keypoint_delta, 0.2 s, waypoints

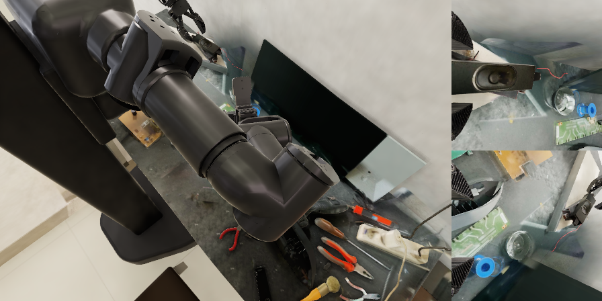R 35 765 539, -9 70 70, 99 0 12, 67. L -126 850 1012, 56 70 -44, -67 9 -73, 64. Camera 957, 0 89 46, 100 0 0

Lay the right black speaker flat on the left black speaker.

R501501499494498500503499502 L453432507498500495504499502
